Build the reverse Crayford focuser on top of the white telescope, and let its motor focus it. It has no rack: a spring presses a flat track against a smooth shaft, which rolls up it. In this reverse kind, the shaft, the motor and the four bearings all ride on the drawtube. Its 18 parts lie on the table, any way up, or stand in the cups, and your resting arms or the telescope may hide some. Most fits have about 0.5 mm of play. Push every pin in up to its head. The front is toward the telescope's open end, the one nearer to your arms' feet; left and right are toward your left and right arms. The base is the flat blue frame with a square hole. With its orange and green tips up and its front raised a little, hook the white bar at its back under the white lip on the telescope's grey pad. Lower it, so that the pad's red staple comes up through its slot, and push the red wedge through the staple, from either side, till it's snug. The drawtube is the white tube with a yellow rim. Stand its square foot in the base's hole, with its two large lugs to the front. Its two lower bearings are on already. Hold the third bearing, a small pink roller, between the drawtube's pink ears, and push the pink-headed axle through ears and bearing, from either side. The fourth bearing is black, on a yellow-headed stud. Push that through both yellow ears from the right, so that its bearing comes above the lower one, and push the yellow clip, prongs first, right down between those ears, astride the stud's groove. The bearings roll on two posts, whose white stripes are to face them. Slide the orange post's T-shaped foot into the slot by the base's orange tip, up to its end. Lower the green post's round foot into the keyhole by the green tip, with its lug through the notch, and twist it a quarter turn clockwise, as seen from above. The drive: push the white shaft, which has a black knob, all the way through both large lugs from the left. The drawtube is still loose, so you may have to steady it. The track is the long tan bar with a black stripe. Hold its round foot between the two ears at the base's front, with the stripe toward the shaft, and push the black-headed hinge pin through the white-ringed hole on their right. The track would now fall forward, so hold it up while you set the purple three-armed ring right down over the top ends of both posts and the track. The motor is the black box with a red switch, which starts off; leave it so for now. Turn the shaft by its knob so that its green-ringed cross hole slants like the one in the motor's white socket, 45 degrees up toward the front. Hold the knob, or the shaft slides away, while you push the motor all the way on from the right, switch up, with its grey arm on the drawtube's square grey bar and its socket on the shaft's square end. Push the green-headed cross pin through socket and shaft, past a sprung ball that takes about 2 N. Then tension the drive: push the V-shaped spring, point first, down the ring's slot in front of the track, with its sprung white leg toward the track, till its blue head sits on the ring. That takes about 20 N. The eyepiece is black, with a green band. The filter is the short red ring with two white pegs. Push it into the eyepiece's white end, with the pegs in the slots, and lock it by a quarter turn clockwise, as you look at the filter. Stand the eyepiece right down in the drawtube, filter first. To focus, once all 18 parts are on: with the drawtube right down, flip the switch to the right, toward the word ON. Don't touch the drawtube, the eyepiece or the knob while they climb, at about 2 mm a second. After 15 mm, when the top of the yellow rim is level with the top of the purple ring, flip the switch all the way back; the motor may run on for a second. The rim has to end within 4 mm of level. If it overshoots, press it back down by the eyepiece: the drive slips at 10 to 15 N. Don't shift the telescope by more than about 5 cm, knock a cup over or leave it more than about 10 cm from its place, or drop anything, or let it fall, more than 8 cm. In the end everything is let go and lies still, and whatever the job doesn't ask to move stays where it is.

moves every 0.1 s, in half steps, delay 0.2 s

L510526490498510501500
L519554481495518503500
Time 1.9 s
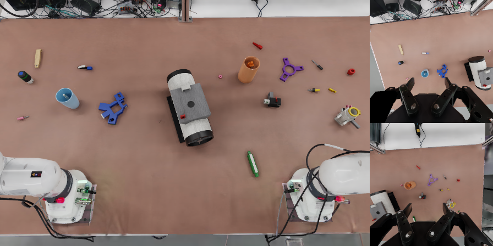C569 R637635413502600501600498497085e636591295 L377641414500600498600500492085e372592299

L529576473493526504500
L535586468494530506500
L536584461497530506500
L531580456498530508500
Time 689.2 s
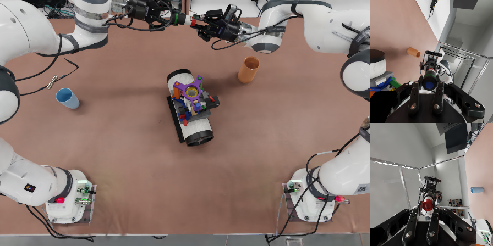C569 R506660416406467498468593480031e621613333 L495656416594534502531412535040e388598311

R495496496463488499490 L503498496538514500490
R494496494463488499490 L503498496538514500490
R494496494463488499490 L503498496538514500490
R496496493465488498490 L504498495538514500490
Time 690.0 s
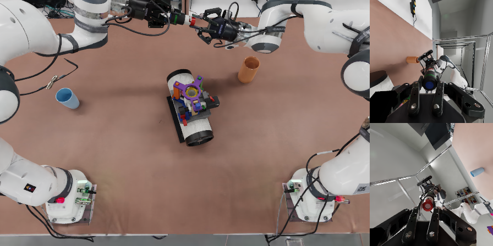C569 R505660416405467499473580446031e621613333 L494656416594533503533406500040e388598311

R499498494463486499490 L506500494541514501490
R499498494474490498490 L508500494530512500490
R501498493486494499490 L508500494519508501490
R501498493493496499490 L508500494512504501490
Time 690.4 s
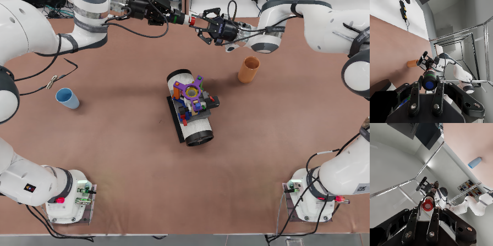C569 R505660416406467499477569431031e622613333 L494656416594533503533408481040e388598311

R501498493 L508500494507504501490
R503500494 L508500494507504501490
R505500493 L508500494506504499490
R508500494 L508500494
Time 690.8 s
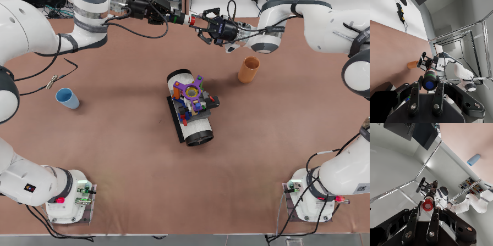C569 R505660416406467500478565428031e622613333 L494656416594533503533409476040e388598311

R511502494 L508500494
R513502495 L508500494
R515504494 L508500494
R515504494 L506500494
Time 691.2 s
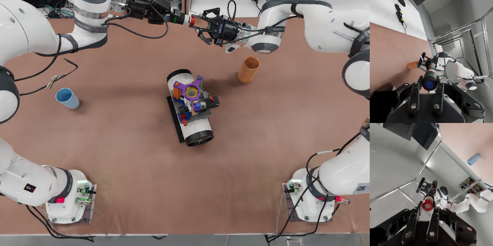C569 R505660416406467499478565427031e622613333 L494656416594533503533409474040e388598311

R513504495 L506500494
R512504496 L504500495
R510504497 L504500498
R510504497
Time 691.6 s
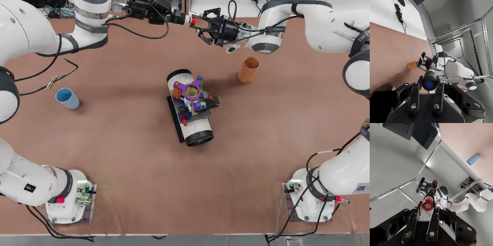C569 R506660416406467499478565427031e622613333 L495656416594533503533409473040e388598311

R509504500
R507504501
R507502501
R505502502
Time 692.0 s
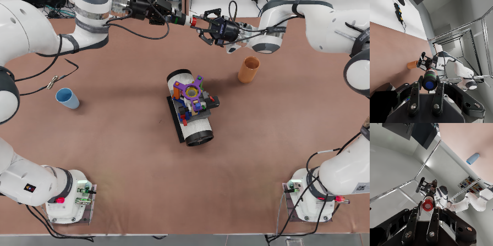C569 R506660415406467498478565427031e623613333 L495656415594533502533409473040e388598311

R505500502 L498496501
R505500502 L496496502
R504500503 L496496502
L496496502
L495498503
L495498503
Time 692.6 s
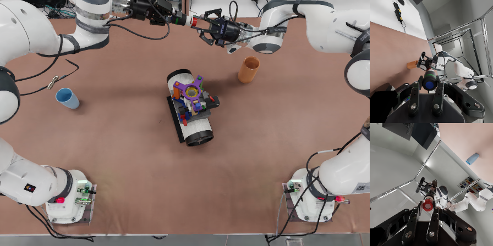C569 R507660415406467498479565427031e623613333 L496656415594533502532409473040e388598311

L495498503
L495498503
L495498503
L495498503
R501502502500500500514 L504474486497504506490
R500502500500500500514 L512450471495510512490
R499502498500500500514 L518428454493514517490
R498504496500500500509 L517434459493512517490
R488498486 L515436465493508522490
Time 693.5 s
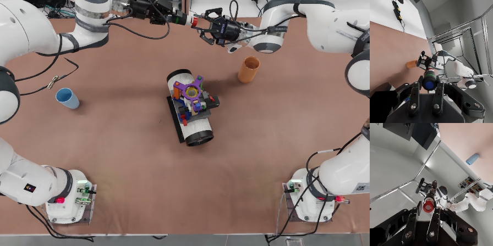C569 R508660417405468500478565427045e623612333 L497652412594534496532409473040e388598310

R479494477 L515444465493508524490
R475494475502494504500 L519442463492510527490
R475494475502494504500 L515456478494504523490
R485498476502496504500 L516456475495504525490
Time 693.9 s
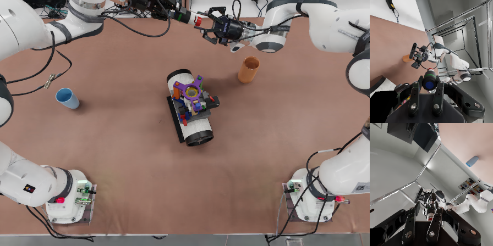C569 R510661418405469501478565427045e624612333 L499642404591540489536411472040e387596307

R499502482 L515456469495506530490
R517506489 L517448459495508532490
R536510492507496501500 L518442454495508537490
R553514492510494502500 L518442449497508540490
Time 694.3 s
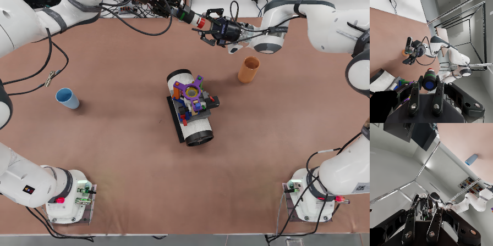C569 R508661415405468500479564426045e624612333 L502634395584550479543415471040e388596305

R556516490512492501500 L518454457499506537490
R560522481521484498500 L518464454501506540490
R559528471532478496500 L519476451503506544490
R544524476529480498500 L519488472504502537490
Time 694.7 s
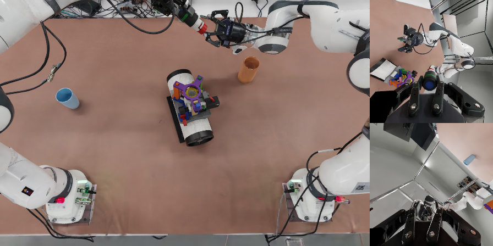C569 R515663415405469495482566427045e626613334 L503625383572563471555422468040e390596305

R541526478531478499500 L523500474505502538490
R539532475535472497500 L523514472508502544490
R539538468541466496500 L522536465511502551490
R541542467542464498500 L527548461517500552490
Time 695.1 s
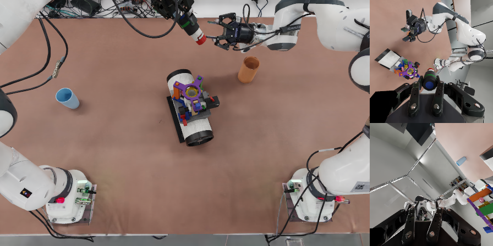C569 R521666410405473483491575434045e628613334 L503623373559574467564432464040e392596304

R536540469542466498500 L526564468519498549490
R531540470540466499500 L523574476522496545490
R522534477532472501500 L520566491521494534490
R517530477530474500500 L516574500521494530490
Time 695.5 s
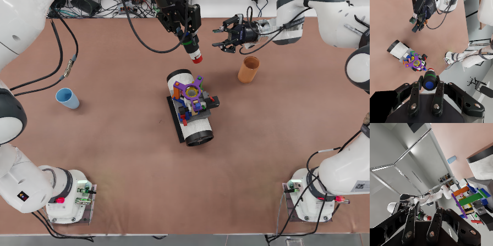C569 R527671403409483463504586449045e629616337 L504630363536588468576452456040e397598304

R516532475530474500500 L514582504522492529490
R514534472531474499500 L511590503524492528490
R516536466535470497500 L514594506526492527490
R515540460539466497500 L517598507528492523490
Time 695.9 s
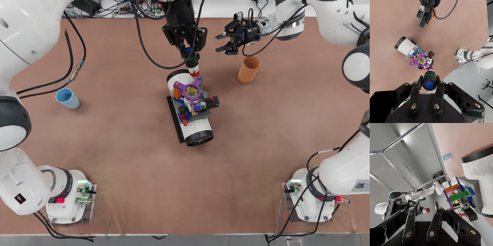C569 R530674399413490451511592462045e629618339 L504641358521594474582469452040e401599302

R510532472530472497500 L518570513524490515490
R509534470530470497500 L517564516522490511490
R512538467535468497500 L515560519524490510490
R515542460539464497500 L514562522525492509490
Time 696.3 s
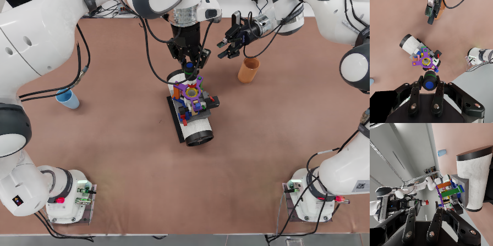C569 R532677393420501440518596478045e627619339 L505654355509598480585482450040e403598300

R515542460541462496500 L515564519525492509490
R515540460543460495500 L516564517525492509490
R516536462540462494500 L516558517524492507490
R513526473532470496500 L517540518521494505490
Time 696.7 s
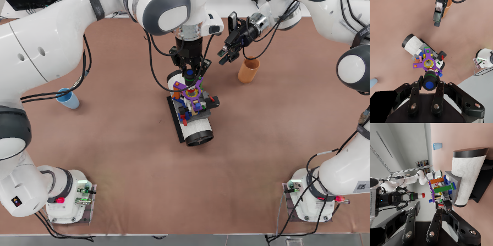C569 R534683386433518428524597502045e624619339 L505665355502599487586491449040e404598299

R515520476528474497500 L518534520520494503490
R516518480526476497500 L517530523520494503490
R520516482525478496500 L518528525520492503490
R517514484523480497500 L519528524519494501490
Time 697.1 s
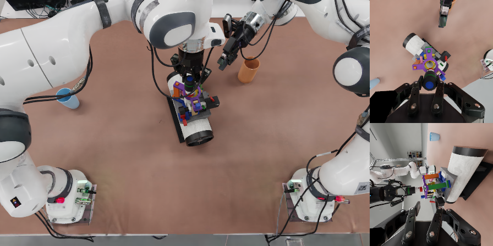C569 R535686382442528424525596516045e622618338 L504671355499600490586496449040e404598298

R513512491517484498500 L521520523518494499490
R513514491520482499500 L523514522517494498490
R515518490521482498500 L521514523515494499490
R515520490523480497500 L521514523514494497490
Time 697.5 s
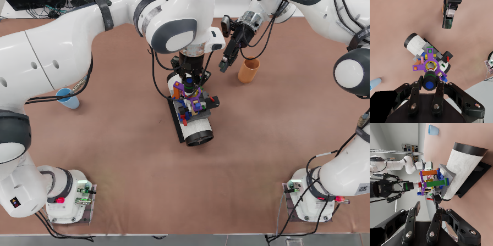C569 R536687380448535422525593526045e621617336 L504673355497600492586499449040e405598298

R514518488525478496500 L521514523514494497490
R511514492520482499500 L521514523514494497490
R510510497515488499500 L518514520512496498490
R508510502509492500500 L513514516508498498490
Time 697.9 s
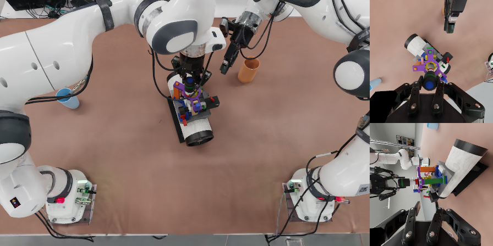C569 R537689377455543422524590536045e619615335 L505673356497600495587500450040e405599298

R509512504507494501500 L511508512506498499490
R509512504507494501500 L510496510
R509512504507494501500 L506490506
R506508503504496500500 L505488504
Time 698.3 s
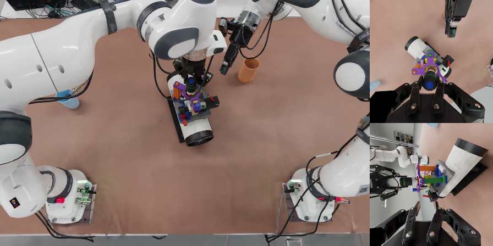C569 R537689377456545422524589538045e619615334 L506676357497600498587501451040e405599298

R503504501 L504488503
L502490504
L501492502
hold
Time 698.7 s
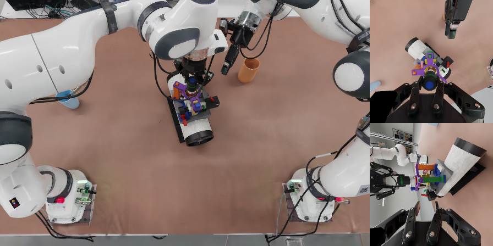C569 R538690377458546422523589540045e619615334 L507675357498600499587501451040e405599297

hold
L496502497
L496502497
hold
